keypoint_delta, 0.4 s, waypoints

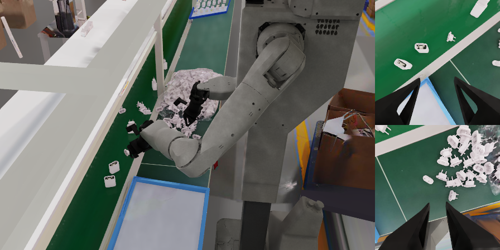R 7 1194 1767, -25 96 11, 43 1 90, 34. L -227 1189 1515, -34 86 37, 72 -1 69, 71. Base. Head 0 31. Camera 1328, 0 56 83, 100 0 0

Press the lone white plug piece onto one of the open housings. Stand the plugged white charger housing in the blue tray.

R500500500502500504498500496 L500500500497500497503501503 B517507500
